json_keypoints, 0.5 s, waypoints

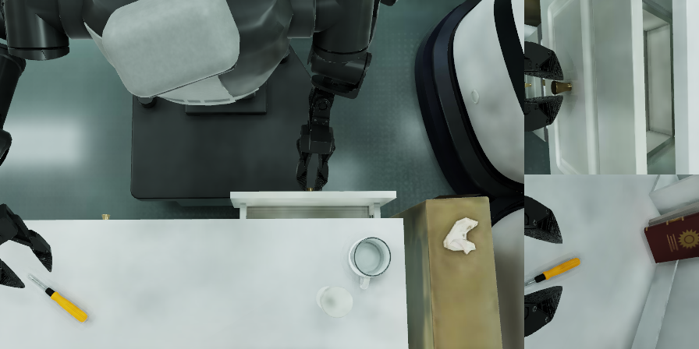R 401 -349 154, 65 37 -66, 51 -86 2, 56. L 191 225 -131, 76 -8 -64, -9 -100 1, 19. Camera 393 103 1426, -15 0 -99, 1 100 0
{"right": {"points": [322.4, -393.1, 233.0, 381.7, -316.1, 153.0, 420.0, -381.2, 154.5]}, "left": {"points": [99.7, 234.0, -54.0, 189.6, 205.4, -130.6, 193.3, 244.0, -130.9]}}

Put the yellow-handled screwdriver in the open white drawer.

{"right": {"points": [367.1, -413.2, 175.6, 400.8, -328.4, 89.2, 453.4, -381.5, 89.9]}, "left": {"points": [26.9, 234.4, -54.0, 117.6, 215.3, -130.9, 119.5, 235.2, -131.0]}}
